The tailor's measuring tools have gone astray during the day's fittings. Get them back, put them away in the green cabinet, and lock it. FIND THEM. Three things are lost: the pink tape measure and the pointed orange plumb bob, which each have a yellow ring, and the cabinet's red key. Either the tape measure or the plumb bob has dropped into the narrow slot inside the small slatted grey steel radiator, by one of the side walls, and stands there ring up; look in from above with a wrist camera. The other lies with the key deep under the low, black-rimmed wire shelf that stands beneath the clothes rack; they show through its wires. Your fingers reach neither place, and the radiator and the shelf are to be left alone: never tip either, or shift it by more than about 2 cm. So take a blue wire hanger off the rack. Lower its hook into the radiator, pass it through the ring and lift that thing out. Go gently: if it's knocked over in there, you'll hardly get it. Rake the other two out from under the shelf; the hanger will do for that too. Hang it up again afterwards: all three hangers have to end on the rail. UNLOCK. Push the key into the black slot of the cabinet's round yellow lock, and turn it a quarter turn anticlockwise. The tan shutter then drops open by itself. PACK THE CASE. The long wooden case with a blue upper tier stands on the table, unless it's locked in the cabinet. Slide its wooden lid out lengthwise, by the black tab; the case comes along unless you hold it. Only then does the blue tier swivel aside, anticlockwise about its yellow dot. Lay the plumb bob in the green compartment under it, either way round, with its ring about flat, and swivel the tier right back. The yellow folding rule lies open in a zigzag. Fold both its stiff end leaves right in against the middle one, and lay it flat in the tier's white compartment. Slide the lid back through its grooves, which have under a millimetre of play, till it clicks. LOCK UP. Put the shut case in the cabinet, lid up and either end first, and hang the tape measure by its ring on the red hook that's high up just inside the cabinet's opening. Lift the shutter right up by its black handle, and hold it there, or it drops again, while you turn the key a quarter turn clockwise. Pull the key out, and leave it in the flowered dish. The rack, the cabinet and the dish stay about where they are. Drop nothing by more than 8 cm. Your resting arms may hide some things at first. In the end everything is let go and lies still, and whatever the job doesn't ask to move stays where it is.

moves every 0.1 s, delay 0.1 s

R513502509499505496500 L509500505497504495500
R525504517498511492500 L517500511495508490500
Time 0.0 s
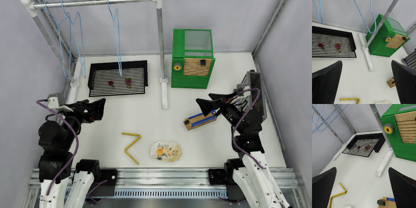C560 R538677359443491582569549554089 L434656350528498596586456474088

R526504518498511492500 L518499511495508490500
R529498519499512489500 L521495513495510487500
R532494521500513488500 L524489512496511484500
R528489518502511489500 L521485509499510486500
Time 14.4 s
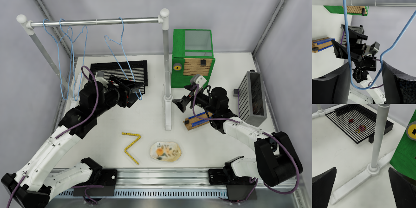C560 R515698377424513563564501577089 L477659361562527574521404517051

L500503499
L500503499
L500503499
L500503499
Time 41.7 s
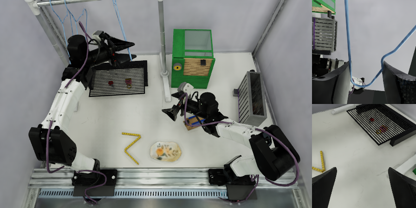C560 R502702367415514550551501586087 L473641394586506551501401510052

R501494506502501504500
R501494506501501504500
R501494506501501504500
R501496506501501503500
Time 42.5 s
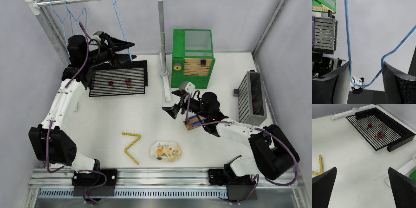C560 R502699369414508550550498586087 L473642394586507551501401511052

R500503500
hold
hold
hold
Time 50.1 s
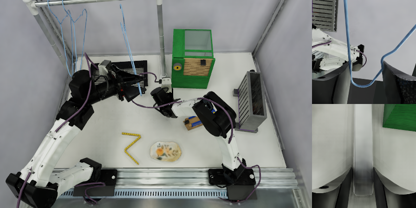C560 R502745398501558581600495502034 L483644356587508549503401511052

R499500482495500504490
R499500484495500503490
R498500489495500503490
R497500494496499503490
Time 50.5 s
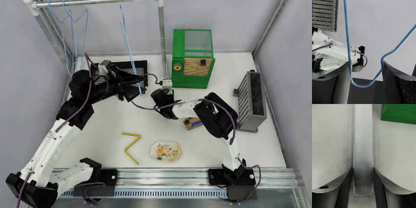C560 R502745394502560580600496500034 L483644356587508549503401511052

R496500498498499503490
R496499500
R496499501
R496499502
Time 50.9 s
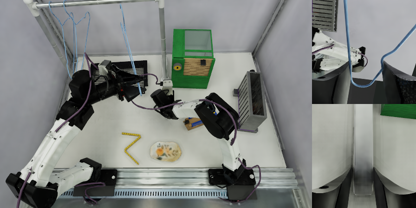C560 R502745393502562578600497500034 L483644356587508549503401511052

R497499502
R497499502
R497499502
R497499502
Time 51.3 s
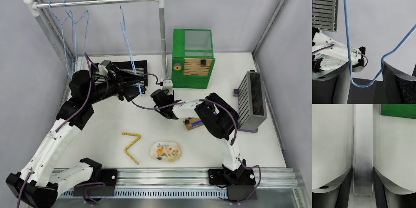C560 R502745393502562578600497500034 L483644356587508549503401511052

R497499502
R497499502
R497499502
R497499502
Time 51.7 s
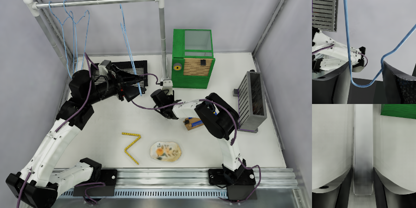C560 R502745393502562578600497500034 L483644356587508549503401511052

R497499502
R497499502
R497499502
R497499502
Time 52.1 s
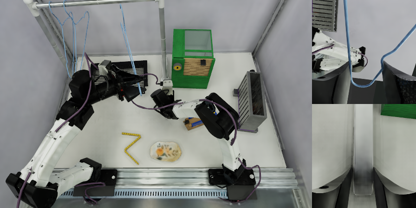C560 R502745393502562578600497500034 L483644356587508549503401511052

R497499502
R498499502
R497499502
R497499502
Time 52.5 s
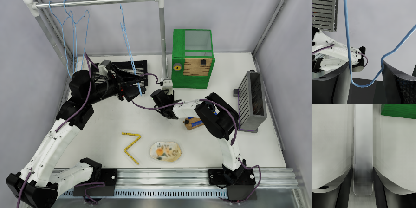C560 R502745393502562578600497500034 L483644356587508549503401511052

R498499501
R498499502
R498499501
R498499501
R498499501
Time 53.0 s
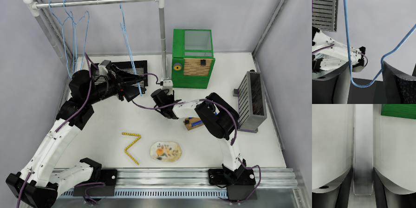C560 R502745393501562578600497500034 L483644356587508549503401511052

R498499501
R498499501500500501506 L499515498496498506490
R498499501 L498530495492497512490
R498499501 L498532494492497512490
R499499501501500500525 L497539490490497516490
R500499500501501499525 L497544487489497518490
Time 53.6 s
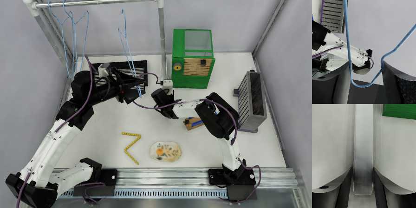C560 R501745393499562578600499501036 L481650356584517552510402516052

R502499500501501498519 L497538487490497516490
R510492494499503494500 L495542486490497517490
R511481490499503493500 L492544486489497519490
R511480490499503493500 L493537487491498516490
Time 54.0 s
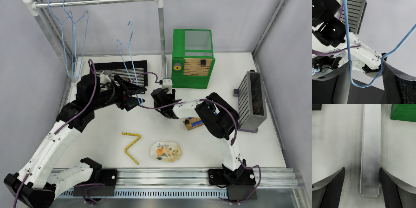C560 R498743394495561579600504503059 L481660354579533552524406525052

R512471489499502493500 L492542484490498518490
R512468489499502493500 L490545482489498520490
R515476490498503492500 L491539483491499517490
R515482490498499494500 L488542481490499519490
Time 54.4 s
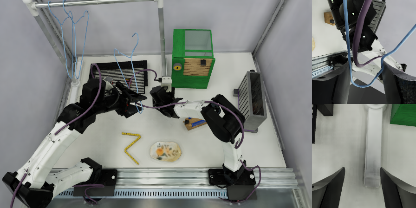C560 R497734392492560580600507505059 L479670350571549550537413532052

R516488490497495496500 L486546480489500520490
R517496489496495495500 L487541481490500518490
R517500489497490497508 L485545478489500520490
R516503489498486499508 L483550476487500522490
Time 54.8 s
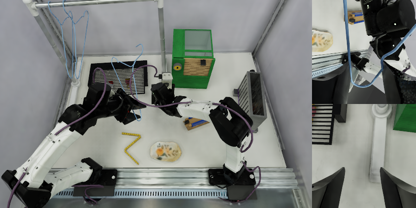C560 R495725391485557580599513509059 L476678346563561547549421538052

R517509491497487498506 L485546479488500520490
R514502492500484500506 L482551477487500522490
R508495492503482502505 L479555476486500524490
R509498491503485500500 L481550478487501522490
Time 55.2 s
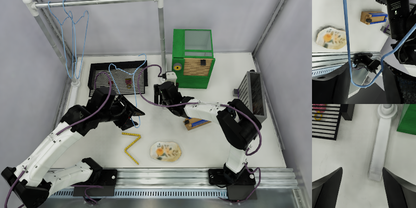C560 R496723389472556578596519521069 L473686342554572543559431542052

R507494489505483500505 L479553475487501524490
R506492489507482501505 L477554474487500525490
R509499490506485499500 L479548476488500522490
R510495489508484500505 L476551475487499524490
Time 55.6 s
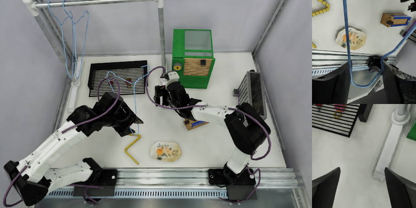C560 R496718386455549575589524538075 L470696337542583537571445545052

R509492488510483500505 L473552476487497526490
R509497488508486499500 L475546478489497523490
R509494487510485499505 L473549475489497525490
R508492486512484500500 L470549476490496526490
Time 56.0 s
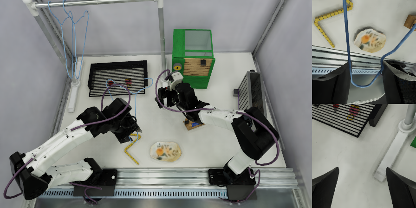C560 R497713384442539572582525552080 L466705332528591530579461547052

R510498486510486498500 L471544479491496524490
R511496485511487498500 L469547478492497525490
R509494485512486498500 L467547479494497525490
R510498484511487498500 L467547479495497525490
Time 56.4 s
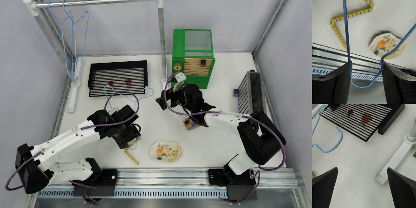C560 R497707380431528567572522565084 L463715328512596526584476549052

R511499484511488497500 L468548482496497523490
R510501485511490497500 L470544487498497519490
R509504486510491496500 L473540490499497516490
R509506488508493496500 L476535491499498514490
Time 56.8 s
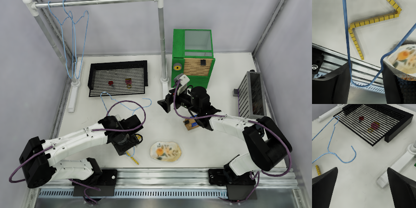C560 R498703376423519561564517575084 L458726324499597523587490549052

R509508491507494496500 L479530492500498512490
R510509491506495496500 L481522492500498511490
R510510491506495496500 L482515493499498510490
R510510491506496496500 L482510493499498509490
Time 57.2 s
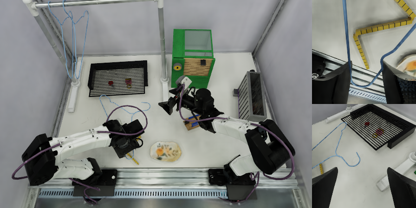C560 R499700373418512556557510582084 L456733323493597523587494549052

R510510491505496495500 L481509493499498509490
R510511492505496495500 L481509492499499509490
R510511492505497495500 L481509492498499509490
R509514493504497495500 L482508492498499508490
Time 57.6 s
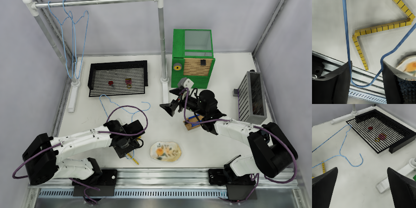C560 R500697370415507552552505585084 L456734324493597524587494550052

R508517495501499495500 L486505494498499507490
R508518499500500495500 L490503495498499505490
R508519501499502495500 L493501496499500503490
R508520501498502495500 L496501498
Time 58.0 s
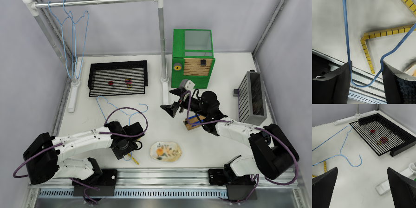C560 R500695368413504549549501587084 L452735322487596523586499551052

R508521501497503494500 L498500499
R507519501497502495500
R505515502497502496500
R503511501497502497500 L502499500
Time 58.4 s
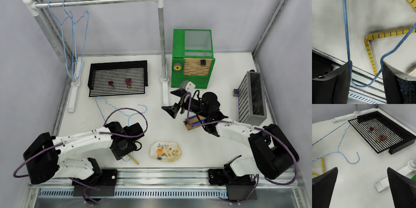C560 R501698368413506549550500587084 L451736322486596522586501551052

R501509501497501498500 L502499500
R500507500 L502499501
R500504501 L502499501
R500503501 L502499501
